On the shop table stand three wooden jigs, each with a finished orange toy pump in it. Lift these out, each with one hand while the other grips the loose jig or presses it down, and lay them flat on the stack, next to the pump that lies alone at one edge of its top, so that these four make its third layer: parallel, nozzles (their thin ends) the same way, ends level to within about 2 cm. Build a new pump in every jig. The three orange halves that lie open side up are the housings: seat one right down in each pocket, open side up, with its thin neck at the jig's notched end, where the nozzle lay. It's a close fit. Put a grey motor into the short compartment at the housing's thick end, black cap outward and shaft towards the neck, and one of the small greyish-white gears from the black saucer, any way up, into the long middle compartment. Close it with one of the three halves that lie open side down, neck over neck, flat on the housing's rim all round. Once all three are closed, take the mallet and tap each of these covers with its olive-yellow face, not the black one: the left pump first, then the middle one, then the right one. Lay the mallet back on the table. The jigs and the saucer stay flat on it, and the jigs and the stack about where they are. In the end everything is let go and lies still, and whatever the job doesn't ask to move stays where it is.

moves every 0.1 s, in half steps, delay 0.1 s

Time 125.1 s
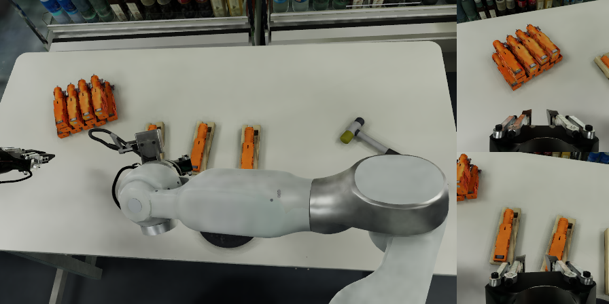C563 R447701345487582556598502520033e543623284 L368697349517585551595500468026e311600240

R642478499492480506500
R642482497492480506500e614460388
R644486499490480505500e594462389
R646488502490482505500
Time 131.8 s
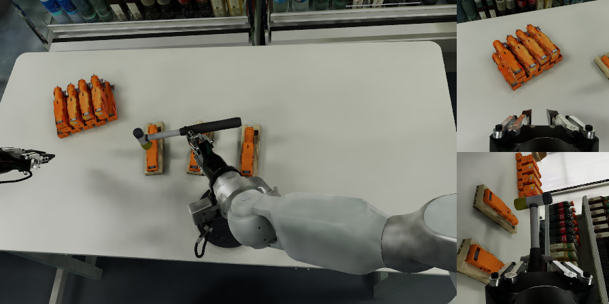C563 R450695360447530580496406533020e560623272 L368697349517585551595500468026e311600240

R500496502
hold
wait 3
R502536504496502498490
R504572506490504497490
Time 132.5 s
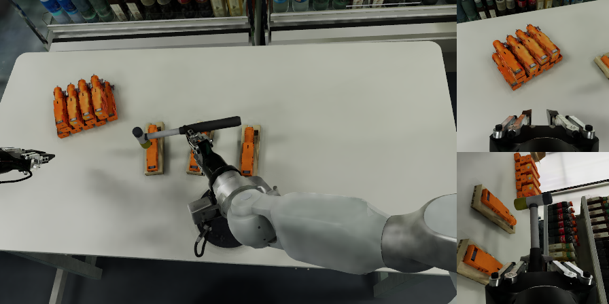C563 R450695361448530580496406533020e560624272 L368697349517585551595500468026e311600240

R502558502492504496490
R502524498
R500480496
R500452496
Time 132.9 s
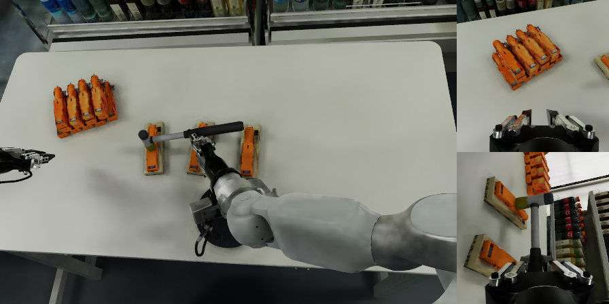C563 R450702362450533580496407536020e558626273 L368697349517585551595500468026e311600240

R504442498
R510448499
R554474497
R592488495
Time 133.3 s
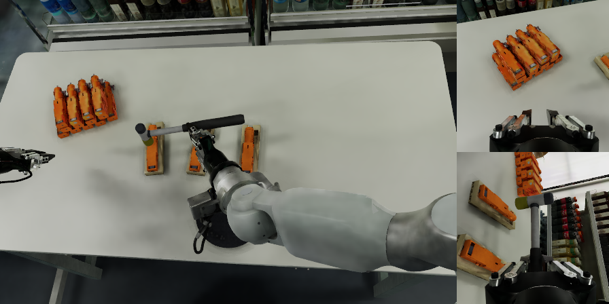C563 R453692361449533579496407536020e562621270 L368697349517585551595500468026e311600240

R614508496e560484429
R608514494e552492429
R584516496
R562516499
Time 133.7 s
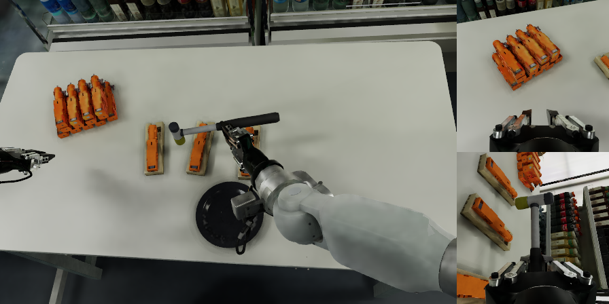C563 R474693360449533580496407536020e573617259 L368697349517585551595500468026e311600240

R526510497
R510508497
R500504498
R500504496
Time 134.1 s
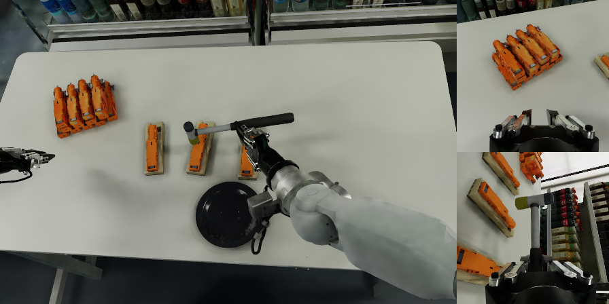C563 R479694360450533580496407536020e575616255 L368697349517585551595500468026e311600240

R500504496
R500504498
R500504498
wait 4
R500536498504498500490
R500570498510498497490
R502562494504500496490
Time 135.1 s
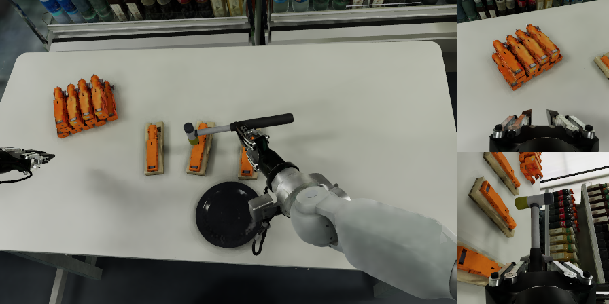C563 R479697360449531580496406533020e574618256 L368697349517585551595500468026e311600240

R504528496
R502474502
R500446502
R506436502
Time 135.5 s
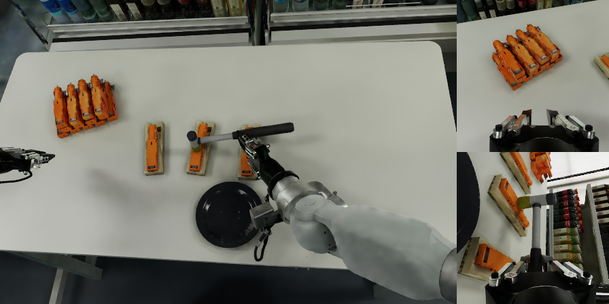C563 R479701359450532580494406534020e573620256 L368697349517585551595500468026e311600240

R512442501
R558468493
R595482487e538482426
R619502486e536488422
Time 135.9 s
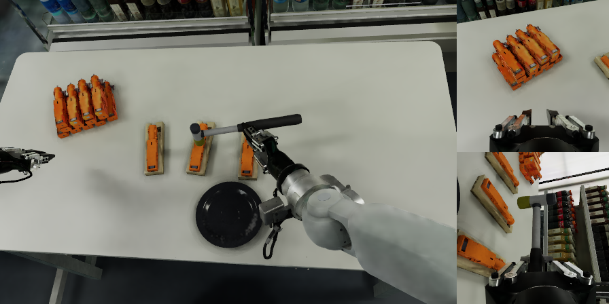C563 R486692358448531580494406533020e578614250 L368697349517585551595500468026e311600240

R619512486
R590512489
R566512495
R530506496
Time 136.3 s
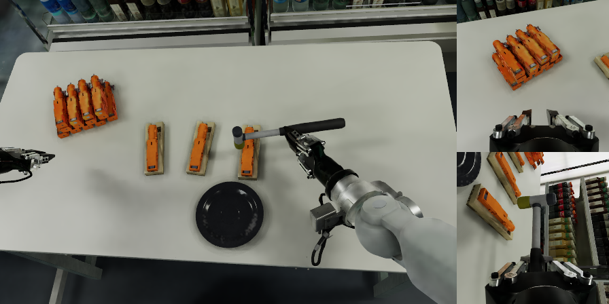C563 R507694355449531581494406533020e583612237 L368697349517585551595500468026e311600240

R512504499
hold
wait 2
R500536502504498496490
R500572502508498492490
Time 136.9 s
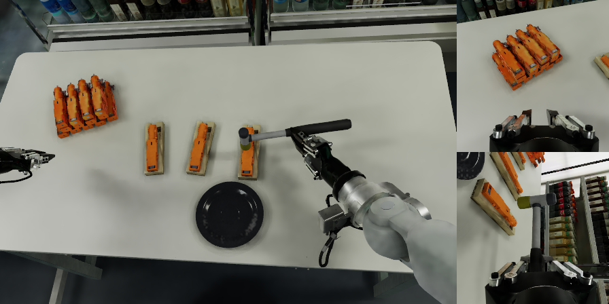C563 R509695355449530581494405531020e583612237 L368697349517585551595500468026e311600240

R502562498504500494490
R504526496
R504478500
R502448500
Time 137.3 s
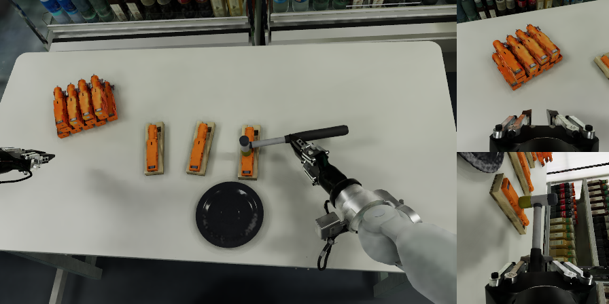C563 R509702355450529581491405529020e582615241 L368697349517585551595500468026e311600240

R506438502496502500490
R506442506494502502490
R532462500474512509490
R558478497457522516490
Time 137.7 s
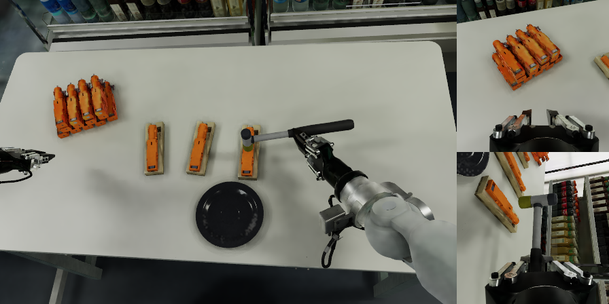C563 R512695354452536580493407537020e584610234 L368697349517585551595500468026e311600240

R570474498451524519490
R570474498449524519490
R574476500449524517490
R580482502447524517490
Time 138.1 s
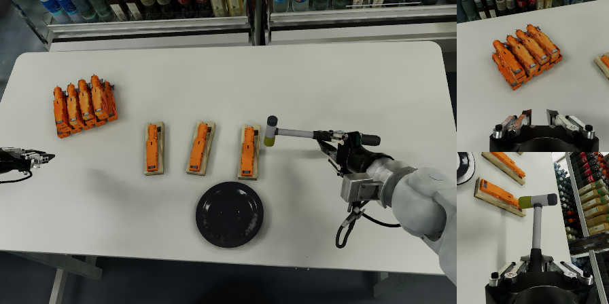C563 R525694351458560568513430570020e586605227 L368697349517585551595500468026e311600240

R584492504447526517490e499504514
R584498506447528517490e494508530
R580510502447526519490
R584520500445526517490
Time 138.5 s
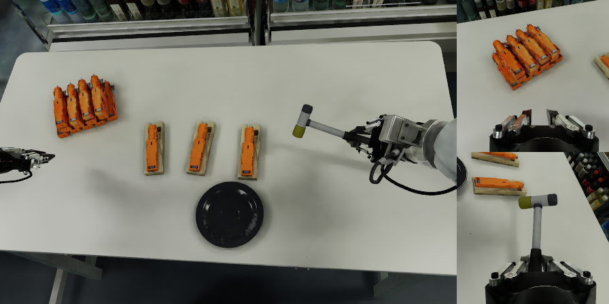C563 R541695348459580545535468588020e585605231 L368697349517585551595500468026e311600240

R588522501445528517490
R586524504445528517490
R584532500447526515490
R578532500451526513490
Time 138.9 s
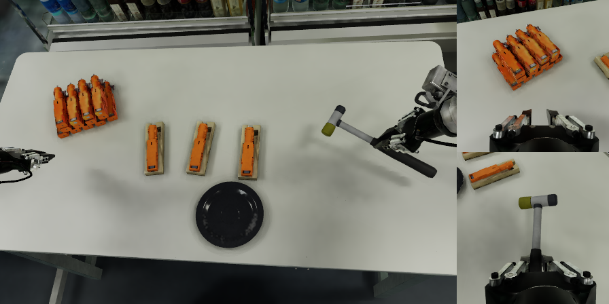C563 R556700347454587517551511585020e579607248 L368697349517585551595500468026e311600240

R558540499468520508490
R542544502486512503490
R520546495494504502490
R506546498
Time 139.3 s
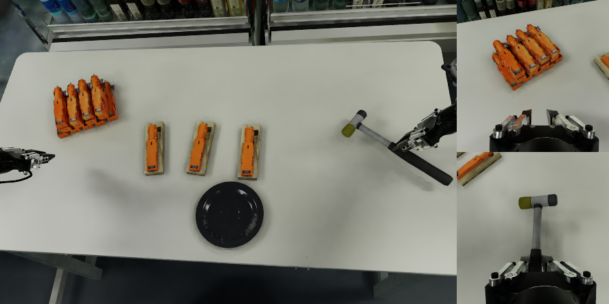C563 R565708347451587505558529576020e570613264 L368697349517585551595500468026e311600240

R498536498
R498526500
R498512500
hold
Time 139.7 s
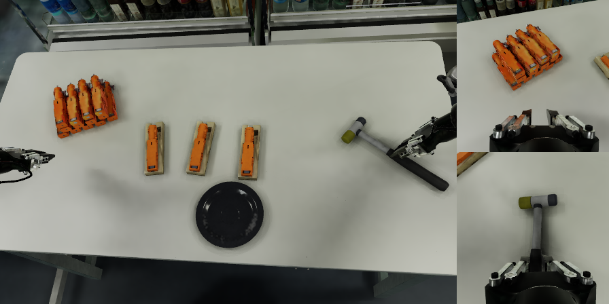C563 R566714347450587505559529575020e567617267 L368697349517585551595500468026e311600240

hold
hold
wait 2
R498502498498500500514
R500502498498500500511
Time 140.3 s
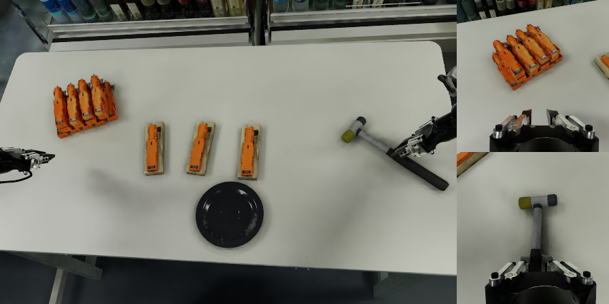C563 R566714347450587505559530575021e566617267 L368697349517585551595500468026e311600240

R498502498498500500508
hold
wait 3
R512482499
R520464499
